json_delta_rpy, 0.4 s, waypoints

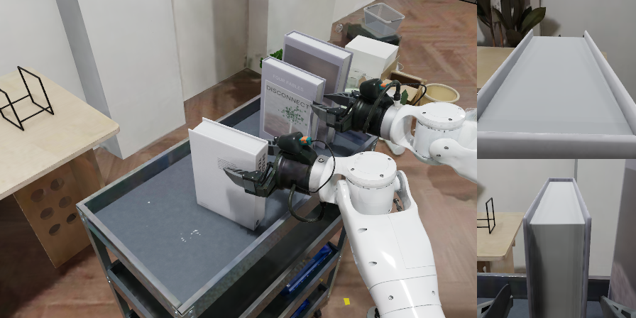R 620 -107 192, 98 5 -17, 5 -100 0, 48. L 622 142 168, 95 25 -18, 25 -97 0, 75. Camera 219 536 678, 53 -52 -67, -69 -72 0

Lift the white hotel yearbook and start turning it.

{"right": {"position": {"x": -80.5, "y": -2.7, "z": 1.1}, "rotation": {"roll": -0.1, "pitch": 0.3, "yaw": 4.7}, "grip": 1.00}, "left": {"position": {"x": 3.8, "y": 0.2, "z": -0.6}, "rotation": {"roll": 0.0, "pitch": 0.1, "yaw": -0.4}, "grip": 0.19}}
